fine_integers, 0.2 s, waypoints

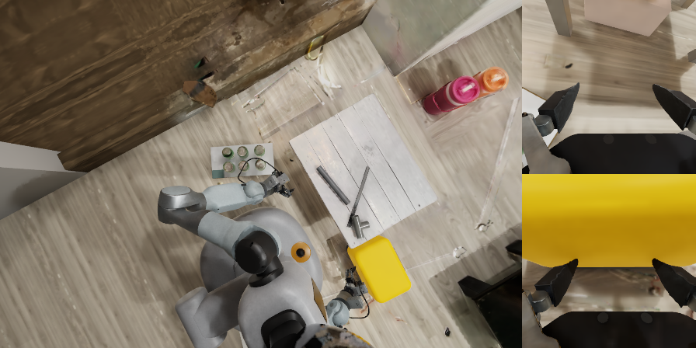R 323 -293 104, 69 -1 -73, -4 -100 -3, 92. L 231 317 150, 62 -13 -77, 6 -98 21, 92. Camera 93 363 1501, 2 4 -100, 88 -48 0
32261,-29327,10399,-29092,811,-11550,9220,23122,31707,15030,27920,1882,9700,9220

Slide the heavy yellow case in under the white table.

35425,-29673,11073,-29055,979,-11486,9220,23145,31685,15029,27927,1942,9801,9220
